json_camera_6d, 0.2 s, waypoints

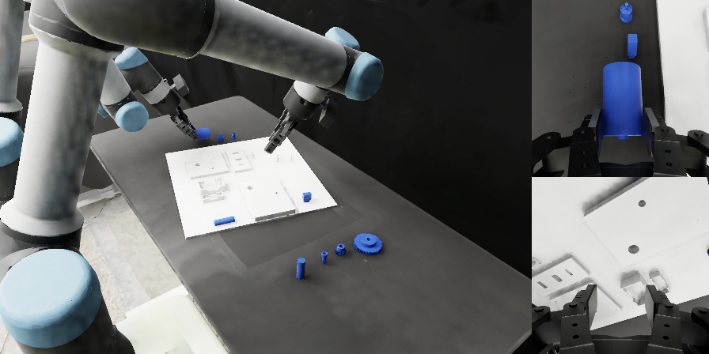R 18 -86 1000, -48 65 59, -23 56 -80, 40. L -229 -140 1273, 48 61 63, 32 55 -78, 31. Camera 660, 0 -82 -57
{"right": {"position": [0.018, -0.086, 1.000], "rotation": [0.845, 0.521, 0.119, -0.231, 0.558, -0.797], "gripper": 0.040}, "left": {"position": [-0.229, -0.140, 1.273], "rotation": [0.819, -0.570, -0.068, 0.316, 0.546, -0.776], "gripper": 0.031}}

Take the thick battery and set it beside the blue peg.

{"right": {"position": [0.018, -0.086, 0.999], "rotation": [0.844, 0.524, 0.114, -0.240, 0.558, -0.794], "gripper": 0.040}, "left": {"position": [-0.229, -0.136, 1.275], "rotation": [0.819, -0.570, -0.069, 0.316, 0.547, -0.775], "gripper": 0.000}}
